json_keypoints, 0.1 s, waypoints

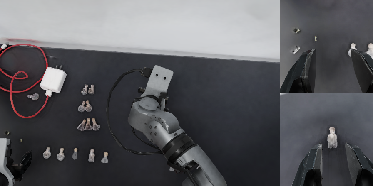R 358 -36 34, 57 -17 -80, -27 -96 1, 30. L 161 286 68, 62 1 -79, 3 -100 1, 45. Camera 135 -12 763, 28 3 -96, 10 -100 0
{"right": {"points": [289.9, -15.8, 130.4, 365.0, -11.9, 33.6, 351.5, -60.2, 34.1]}, "left": {"points": [87.4, 284.4, 162.5, 162.1, 253.3, 68.2, 160.2, 318.0, 67.6]}}

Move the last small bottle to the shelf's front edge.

{"right": {"points": [297.4, -18.8, 109.1, 372.3, -14.8, 12.1, 358.5, -63.7, 12.7]}, "left": {"points": [88.7, 284.1, 163.2, 162.7, 253.2, 68.2, 160.9, 317.9, 67.8]}}
